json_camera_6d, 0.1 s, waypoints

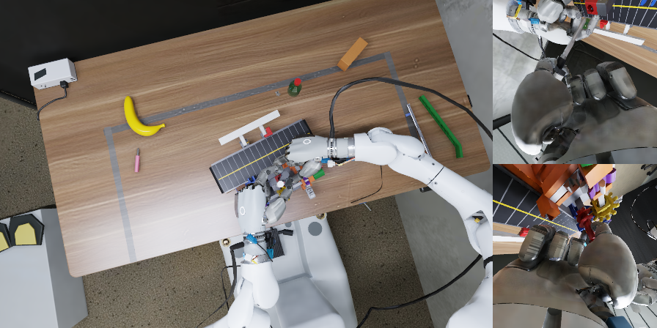R 104 40 972, -39 61 69, 78 62 -11, 14, tips -58 -152 227, -57 -173 227, -28 -145 132, -7 -147 129, 13 -153 122. L 96 28 828, 64 -52 57, -67 -74 8, 15, tips -64 155 215, -65 181 218, -33 152 123, -12 154 120, 8 159 113. Camera 1133, 0 -11 -99
{"right": {"position": [0.104, 0.040, 0.972], "rotation": [0.492, -0.496, 0.715, 0.778, 0.619, -0.106], "gripper": 0.014, "thumb": [-0.058, -0.152, 0.227], "index": [-0.057, -0.173, 0.227], "middle": [-0.028, -0.145, 0.132], "ring": [-0.007, -0.147, 0.129], "little": [0.013, -0.153, 0.122]}, "left": {"position": [0.096, 0.028, 0.828], "rotation": [-0.379, 0.432, 0.818, -0.670, -0.739, 0.080], "gripper": 0.015, "thumb": [-0.064, 0.155, 0.215], "index": [-0.065, 0.181, 0.218], "middle": [-0.033, 0.152, 0.123], "ring": [-0.012, 0.154, 0.120], "little": [0.008, 0.159, 0.113]}}

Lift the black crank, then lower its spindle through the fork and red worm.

{"right": {"position": [0.097, 0.043, 0.970], "rotation": [0.485, -0.497, 0.719, 0.780, 0.617, -0.100], "gripper": 0.000, "thumb": [-0.058, -0.152, 0.227], "index": [-0.057, -0.173, 0.227], "middle": [-0.028, -0.145, 0.132], "ring": [-0.007, -0.147, 0.129], "little": [0.013, -0.153, 0.122]}, "left": {"position": [0.096, 0.028, 0.828], "rotation": [-0.372, 0.431, 0.822, -0.675, -0.733, 0.079], "gripper": 0.000, "thumb": [-0.064, 0.155, 0.215], "index": [-0.066, 0.182, 0.218], "middle": [-0.033, 0.152, 0.123], "ring": [-0.012, 0.154, 0.120], "little": [0.008, 0.159, 0.113]}}
